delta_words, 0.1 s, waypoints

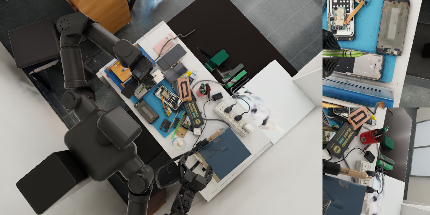R 180 951 -102, 42 60 68, 84 2 -54, 103. L -83 1063 260, -1 100 0, -78 0 63, 10. Camera 1224, 0 99 13, 100 0 0

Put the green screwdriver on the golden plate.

L left 60 up 10 away 90 cw 2 tipright 1 close 10
